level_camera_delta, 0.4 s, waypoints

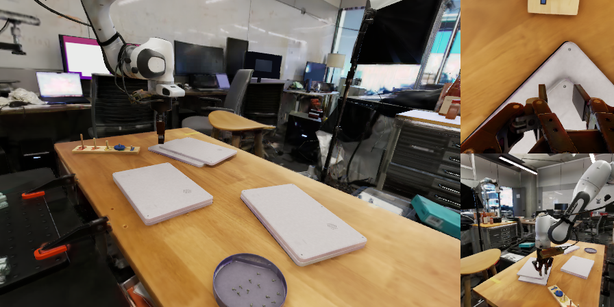R -240 284 878, -1 100 -1, -22 0 97, 30. Camera 333, 3 34 94, 100 -8 0

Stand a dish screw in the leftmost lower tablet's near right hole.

R576473357500508500478
